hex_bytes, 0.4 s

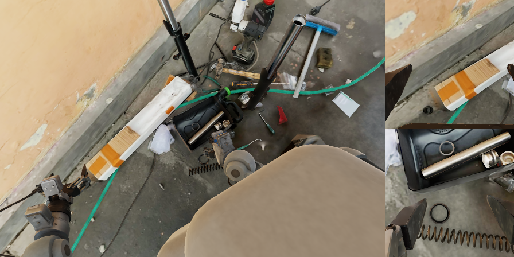R 84 1041 248, -19 88 43, 92 1 38, 69. L -393 825 118, -20 60 78, 96 -2 27, 101. Camera 1205, 0 96 29, 100 0 0

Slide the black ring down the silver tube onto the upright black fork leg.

5B6672B597C679385051D800800800800800800000
